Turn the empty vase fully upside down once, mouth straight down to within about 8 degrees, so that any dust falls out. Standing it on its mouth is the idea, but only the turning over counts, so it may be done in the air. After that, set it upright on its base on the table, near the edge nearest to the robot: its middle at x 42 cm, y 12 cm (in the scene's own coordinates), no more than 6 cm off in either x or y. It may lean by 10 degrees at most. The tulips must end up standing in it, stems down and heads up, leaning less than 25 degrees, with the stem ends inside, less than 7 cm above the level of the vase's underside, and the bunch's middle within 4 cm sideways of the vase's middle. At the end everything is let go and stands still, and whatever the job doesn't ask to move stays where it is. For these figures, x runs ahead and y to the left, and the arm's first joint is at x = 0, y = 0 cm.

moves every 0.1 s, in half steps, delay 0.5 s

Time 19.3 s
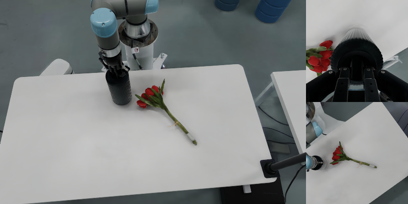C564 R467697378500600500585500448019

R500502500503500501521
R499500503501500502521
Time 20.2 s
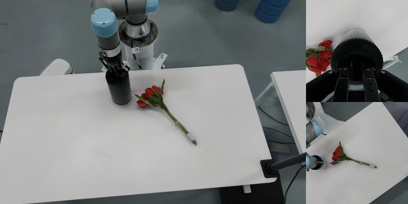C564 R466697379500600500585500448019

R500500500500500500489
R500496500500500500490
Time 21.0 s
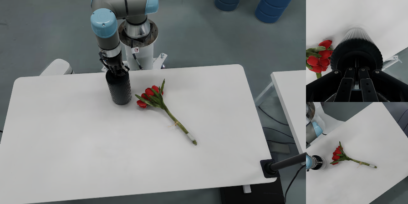C564 R466697379500600500585500448004

R560424472497460499500
R584432462498454501531
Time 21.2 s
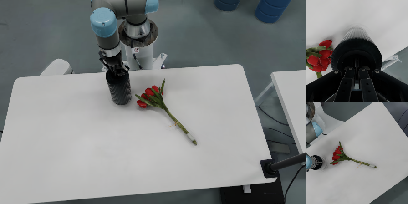C564 R466695379500600501585500448004

R583438463500454500528
R553464476500470500527
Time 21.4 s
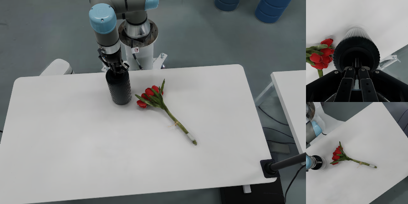C564 R466690379500600501587501450003

R522484490500486500513
hold
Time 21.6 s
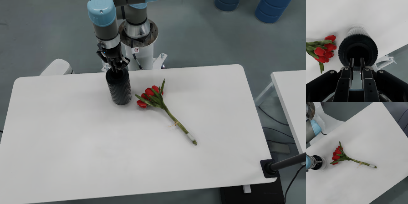C564 R469683378500600501591500459017

hold
hold
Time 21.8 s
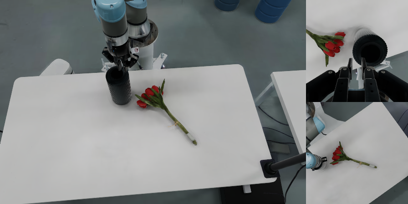C564 R477677374500600500596500473026

hold
R509508492500494500500
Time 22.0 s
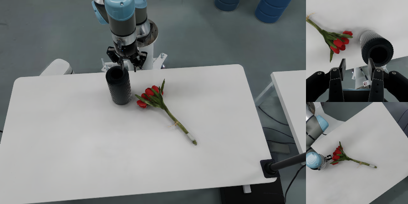C564 R481673372500600500598500482046

R530530476500478500500
R563560454500456500500
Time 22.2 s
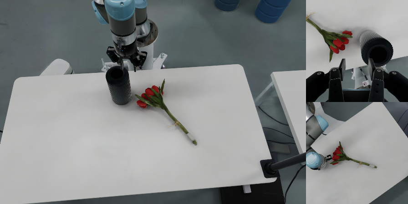C564 R481673372500600500598500482046

R592590439500436500500
R613612436500422500500
R621626441500416500500
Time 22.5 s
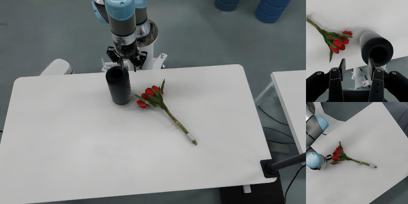C564 R482673372500600500598500482046

R622628454501416502500
R611616467501424502500
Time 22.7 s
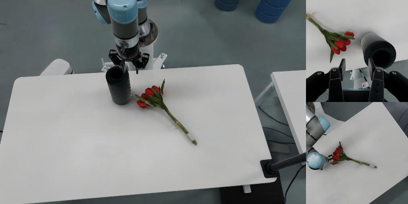C564 R485676369500600500600500490046

R588596481503438501500
R557564490502460499500
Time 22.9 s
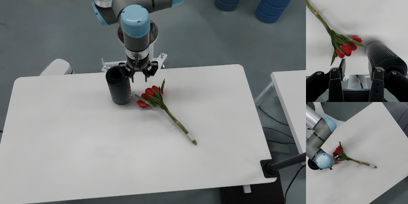C564 R494685363500600500599500511046

R524530497502484499500
R507508500
